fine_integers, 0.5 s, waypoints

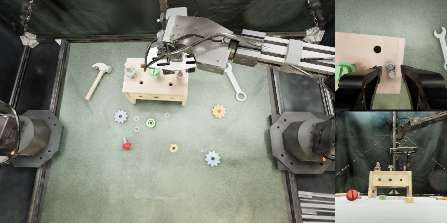R 192 -55 169, 22 -7 -97, 3 -100 8, 29. L 0 335 260, -1 -20 -98, 100 -1 -1, 49. Camera -58 -45 645, 25 5 -97, 2 -100 -5
19181,-5511,16874,30464,577,3446,2905,-39,33515,26016,21276,21134,-2216,4881

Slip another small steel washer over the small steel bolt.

18512,-5361,18614,30490,557,3323,3110,-61,33540,26006,21283,21123,-2219,4938
